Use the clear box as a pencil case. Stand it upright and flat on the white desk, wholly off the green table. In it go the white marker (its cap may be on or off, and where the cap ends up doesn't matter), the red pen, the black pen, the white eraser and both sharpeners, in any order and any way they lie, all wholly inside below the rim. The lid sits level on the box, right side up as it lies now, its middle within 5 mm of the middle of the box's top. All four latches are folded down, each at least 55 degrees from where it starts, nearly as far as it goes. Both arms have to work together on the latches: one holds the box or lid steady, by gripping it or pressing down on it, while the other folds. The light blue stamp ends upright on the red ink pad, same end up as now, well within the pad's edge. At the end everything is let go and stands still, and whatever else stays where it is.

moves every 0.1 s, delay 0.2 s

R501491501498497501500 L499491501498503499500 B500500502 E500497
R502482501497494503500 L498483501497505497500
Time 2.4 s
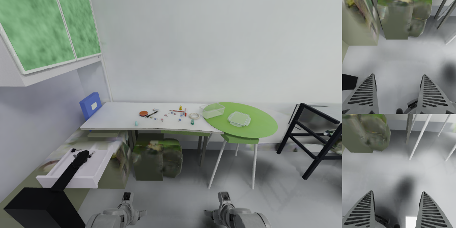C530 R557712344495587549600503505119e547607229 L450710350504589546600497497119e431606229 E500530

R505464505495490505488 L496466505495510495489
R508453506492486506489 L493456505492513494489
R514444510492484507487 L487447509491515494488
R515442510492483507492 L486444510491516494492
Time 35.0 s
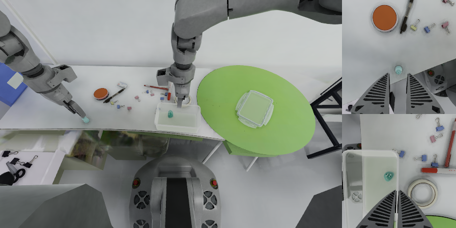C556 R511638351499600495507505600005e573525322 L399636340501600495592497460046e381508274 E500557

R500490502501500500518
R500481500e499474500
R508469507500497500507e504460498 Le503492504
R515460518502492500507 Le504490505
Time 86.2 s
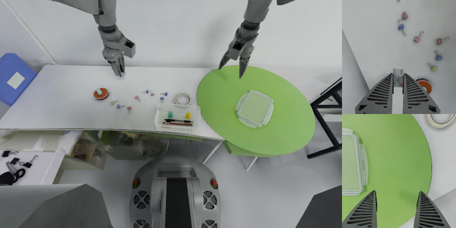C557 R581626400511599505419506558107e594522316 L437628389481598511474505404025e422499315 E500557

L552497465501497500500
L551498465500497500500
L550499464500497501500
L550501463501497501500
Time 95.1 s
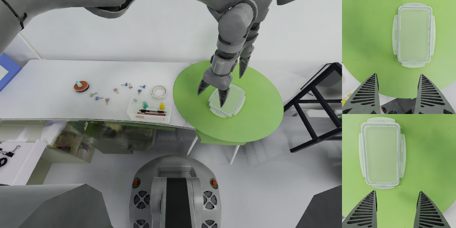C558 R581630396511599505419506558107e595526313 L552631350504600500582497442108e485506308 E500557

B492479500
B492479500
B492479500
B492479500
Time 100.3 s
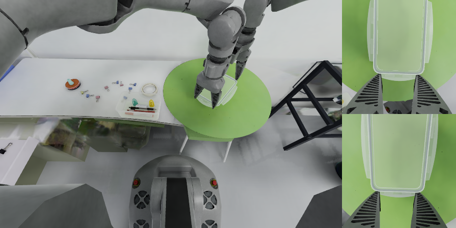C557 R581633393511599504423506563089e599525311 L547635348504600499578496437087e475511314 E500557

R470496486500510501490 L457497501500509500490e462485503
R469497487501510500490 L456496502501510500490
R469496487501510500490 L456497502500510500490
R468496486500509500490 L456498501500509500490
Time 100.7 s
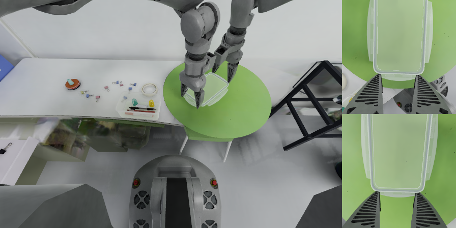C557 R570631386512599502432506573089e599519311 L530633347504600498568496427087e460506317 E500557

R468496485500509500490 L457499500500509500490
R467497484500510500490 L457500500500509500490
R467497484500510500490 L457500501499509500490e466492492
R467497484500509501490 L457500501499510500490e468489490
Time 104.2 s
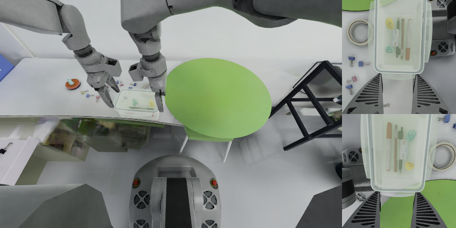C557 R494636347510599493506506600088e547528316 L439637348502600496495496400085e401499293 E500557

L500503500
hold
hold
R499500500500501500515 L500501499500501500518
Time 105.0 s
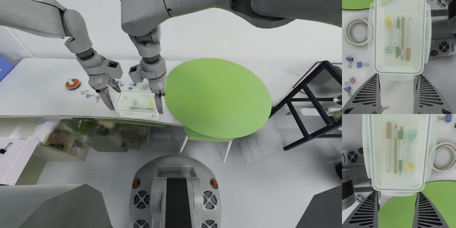C557 R494637347509599493506506600100e546528316 L439639348503600496494496400100e401500293 E500557

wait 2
R504500500 L497500499
R507500500 L495500500
R506491499 L497491500
R503481499 L499481501
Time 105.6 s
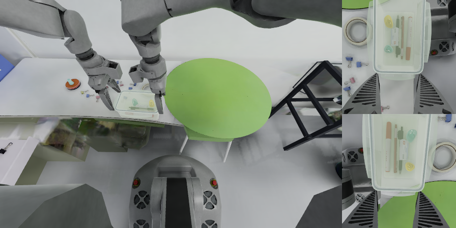C557 R494637348509599494506506600101e547528316 L438639348502600496494496400101e401500293 E500557

R497476496498508503500e505479501 L506476501500500496500
R493476492497516506500e509484502 L511475500500499493500
R492484496497525509491 L518483499500499489483
R489494490494531512491 L524491500499500486483
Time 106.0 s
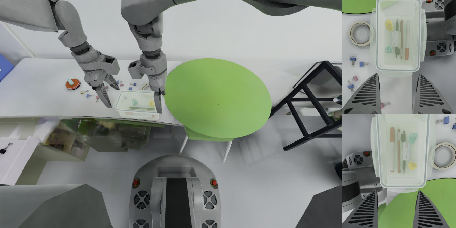C557 R493631344505599490513510599101e549524317 L439633348505600495494496400101e399499290 E500557

R493503486492534513479 L524496498498500484464
R491503485491537514484e559498504 L523498496498500484472
R487499486491541516480e570492500 L521502496499499486460
R488497490492544516487e577497495 L519506497499499488473
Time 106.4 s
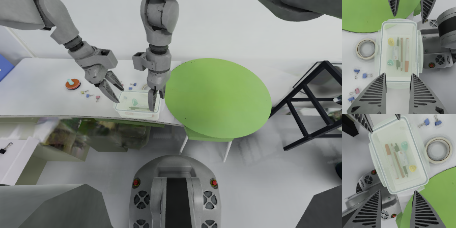C557 R487628339485598484544521587078e561528318 L448628348525597494493496400058e396501287 E500557

R490496491491545515480e578507488 L511511499499500493466
R493499491492540514486 L504515500500500497479
R491502488492535514480 L503510500
R490502484492533514486 L502505500
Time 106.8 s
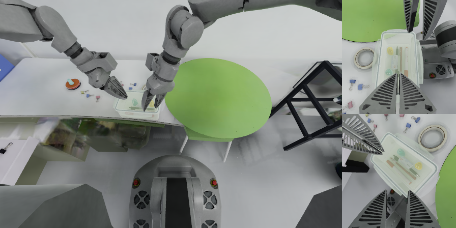C557 R479627334456589490576543549049e586529316 L453631347537593493492496400002e394506287 E500557

R491503484492531512479 L502502501
R491504483492529511485e529544473 L502500501
R496514488495518506485e515542479 L502499501
R501526490496507502491 L502499501
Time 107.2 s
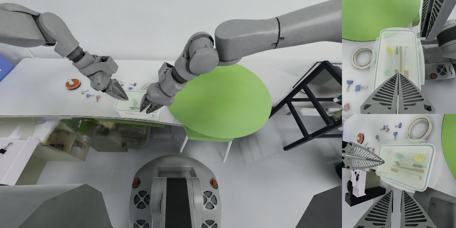C557 R473626329438578507578562507018e603539308 L453634346537593493492496400000e394507288 E500557

R501516495 L502499501
R501507498499500500505 L502499501
R501503499500500500505 L501499501
R501502498500500500505
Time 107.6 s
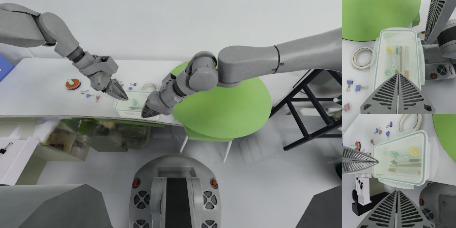C557 R472631327436576511576565496000e606549303 L453634347537592493492496400000e394508288 E500557

R501502497500500500505
R502502498500500500505
R501501499500500500505
R500501499500500500505
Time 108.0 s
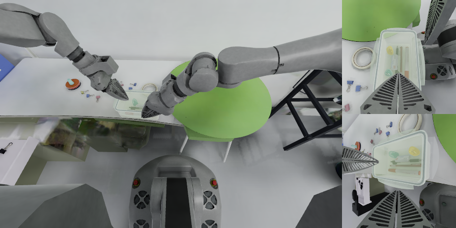C557 R472632327436576511576565496000e606549303 L453634347538592493492496400000e394508288 E500557

R500501499500500500505
R500500499500500500505
R500500500500500500505
R500500500500500500505
R500500500500500500505
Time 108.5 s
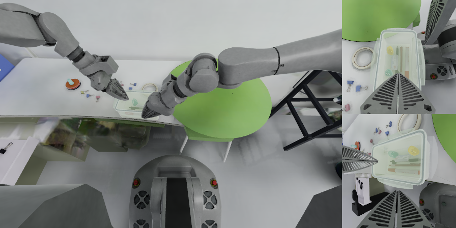C557 R472632327436576511576565496000e607549303 L453634347538592494492496400000e395508288 E500557

R500500500500500500505
R500500500500500500505 L500501500
R500500500500500500505
R500500500500500500505
R500500500500500500505
R500500500500500500505
R500500500500500500505 L500501500
R500500500500500500505 L500502500
R500500500500500500505 L500503500
R500500500500500500505 L500503500
R500500500500500500505 L500502499
R500500500500500500505 L499502499
R500500500500500500505
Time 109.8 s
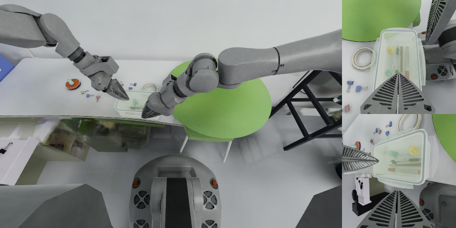C557 R472632327436576511576565496000e606549303 L454634347538592494492496400000e395508288 E500557

R500500500500500500505 L499501499
R500500500500500500505
R500500500500500500505 L499502499
R500500500500500500505 L499502499
R501507501500500500505
R501513502500500500505
R501517503500500499505
R501517505500499500505
R500510506499499500505e498511497
R501504507499500500505e498509497
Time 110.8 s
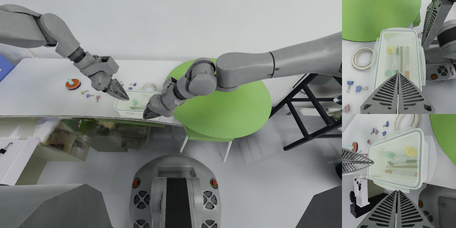C557 R472637329436576512576565496000e606551303 L454634347538592494492496400000e395508288 E500557

R500501504500500500505
R500500502500500500505
R499498501500500500505 L499501499
R499498501500500500505 L499501499
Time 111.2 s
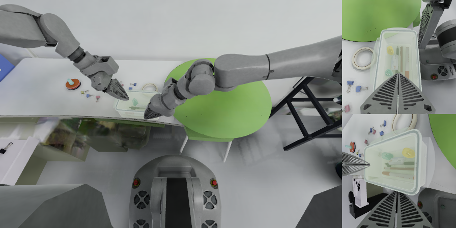C557 R473639330436576511576565496000e605554302 L454634347538592494492496400000e395508288 E500557

R498492493500500500505 L499502499
R498486485500500500505 L499502499
R509478498500500501505 L499502499
R519471516500500501505 L499502499
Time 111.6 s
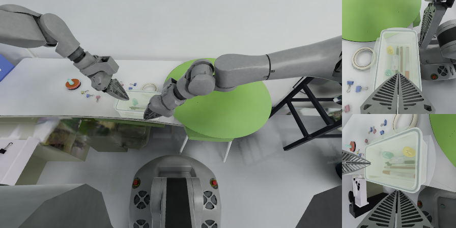C557 R473638328436576510576564496000e606553302 L454634347538592494492496400000e395508288 E500557

R535483534499499500505e518491489 L499501499
R545498544498498500505e516498488 L499501499
R547511540497499499505 L499502499
R540511535497499500505 L499501499
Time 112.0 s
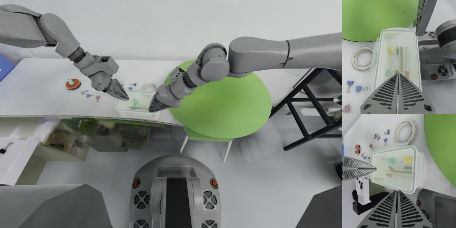C557 R482631336435576508576565497000e611550299 L454634347538592494492496400000e395508288 E500557

R519516521499500501505 L499501499
R503521508500500500505 L499501499
R492517498499499500505 L499501499
R489509498499500500505e492513502 L499501499
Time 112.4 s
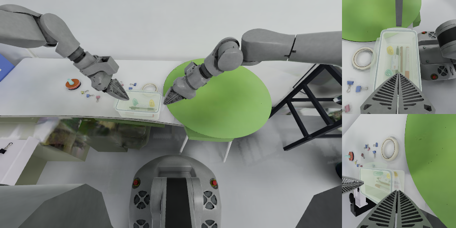C557 R494636348435576506576565496000e613550297 L454634347538592494492496400000e395508288 E500557

R493504498500500500505e496510499 L499501499
R498503498500500500505 L499501499
R499500500500500500505 L499502499
R499499500500500500505 L499502499
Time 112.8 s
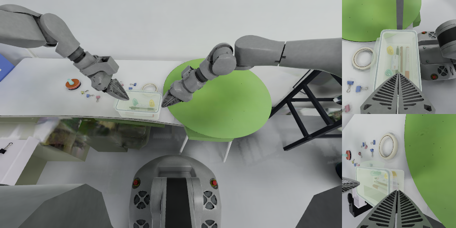C557 R492640347435576505576565496000e610554298 L454634347538592494492496400000e395508288 E500557

R507493500500500500505 L499502499
R514488499500500500505 L499502499
R503477510500500500505 L499502499
R488468522500500500505 L499502499
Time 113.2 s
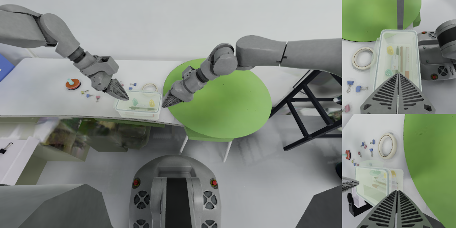C557 R494639347436576505576565496000e610553298 L454634347538592494492496400000e395508288 E500557

R470478538501500501505 L499502499
R460492547501499501505e448511530 L499502499
R459501543501499500505e442516526 L499502499
R462510532499499500505 L499502499
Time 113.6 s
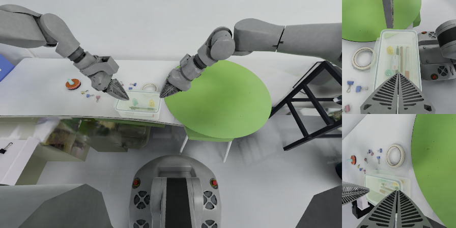C557 R488631359435576506576565496000e604551304 L454634347538592494492496400000e395508288 E500557

R477518514499499500505 L499502499
R489521499500499500505 L499501499
R497517490500499500505 L499501498
R500510488499500500505e504514492 L499502498
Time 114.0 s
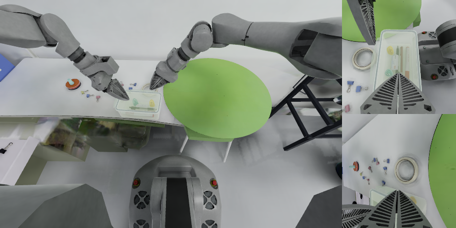C557 R476635370435576506576565496000e586556310 L454634347538592494492497400000e395508288 E500557

R500504492499500500505e503512494 L499502499
R501504494499500500505 L498502499
R501503496500500499505 L499502499
R500502497500500500505 L499501499
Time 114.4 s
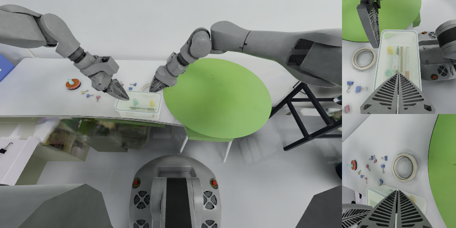C557 R476638368435576506576565496000e586560309 L454634347538592494492496400000e395508288 E500557

R500497504500499500505 L498501499
R501493511500499500505 L498502499
R499477507501501499505 L499502499
R497463497502502499505 L499502499
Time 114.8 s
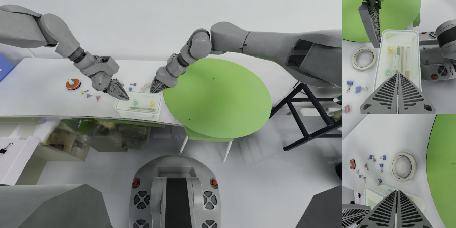C557 R477639368436576505576564496000e587560309 L454634347538592494492496400000e395508288 E500557

R496471476506504497505e529501489 L499502499
R496485458509506494505e534509482 L498501499
R497499453507506494505 L498501499
R498502462505505496505 L499502499
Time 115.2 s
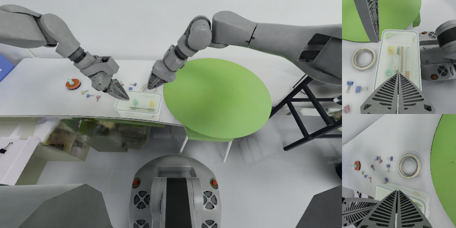C557 R475628363439578512579561497000e591558308 L454634347538592494492496400000e395508288 E500557

R500510480502503498505 L499502499
R500514492500501500505e504495501 L499501499
R501512499500500500505e503489504 L499501499
R501501506501501500505 L498501499
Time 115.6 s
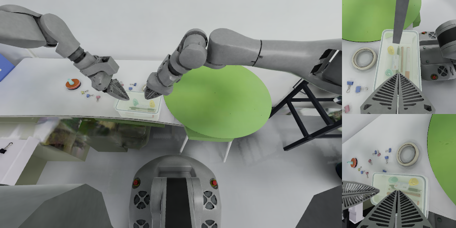C557 R474631350444580520582558497000e597561304 L454634347538592494492497400000e395508288 E500557

R501499505501501500505 L499501499
R500500501500500500505 L499501499
R500500501500500500505 L499501499
R500500500500500500505 L499501499
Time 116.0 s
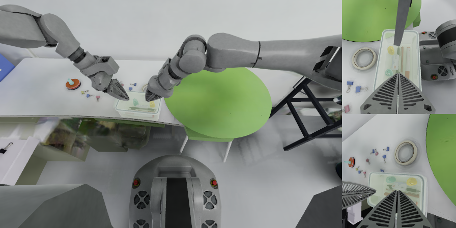C557 R474633351444580521582558497000e598559304 L454634347538592494492496400000e395508288 E500557

R500500499500500500505 L498501499
R500500500500500500505 L498501499
R500499500500500500505
R501500500500500500505
R500500500500500500505
R500500499500500500505
R500500499500500500505
R500500500500500500505
R501501501500500500505
R501501500500500500505
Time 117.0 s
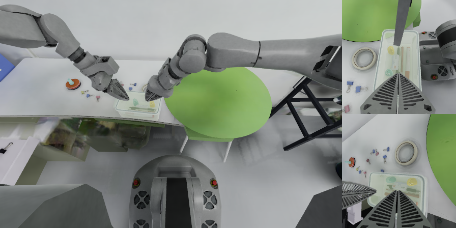C557 R474633351444580521582558497000e598559304 L454634347538592494492496400000e395508288 E500557

R500502500500500500505
R500501500500500500505 L499500499
R500501500500500500505
R500501500500500500505
R500501500500500500505 L499501499
R500502500500500500505
R500503500500500500505
R500504500500500500505
R500503500500500500505
R500503500500500500505 L499501500
R500502500500500500505 L499502500
R500502499500500500505
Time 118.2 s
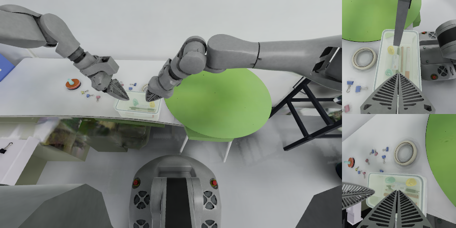C557 R474634351444580521582558497000e598559304 L454634347538592494492496400000e395508288 E500557

R500502499500500500505 L500501499
R500502499500500500505
R500502499500500500505
R500502499500500500505
R500501499499500500505 L497492500
R500501499499500499505 L495482500
R501501499500500499505 L474488505500501500500
R501501499500500500505 L453499509500502500500
R501501499500500500505 L457512508
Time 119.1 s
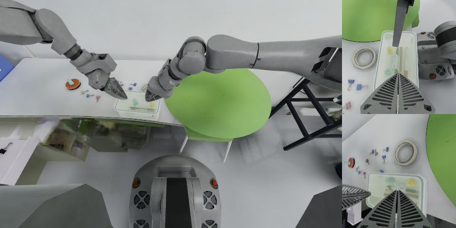C557 R474634351444580521581558497000e598559304 L451631347538592493492495400000e394507287 E500557

R501502499500500500505 L470520505501502500500
R501502499500500500505 L489524500
R501502499500500500505 L503525499
R501502499500500500505 L511516500
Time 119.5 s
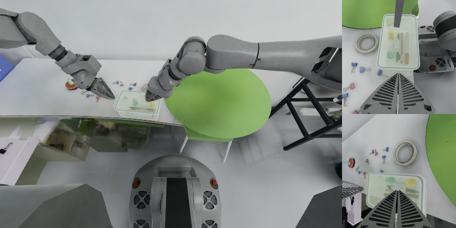C557 R474634351444580521581558497000e598559304 L435636349537593492491496401000e394511288 E500557

R500502499499500500505 L513506500
R500502499499500499505 L509501501
R501502499500500499506 L505499502
R501500499500500500506 L505499502
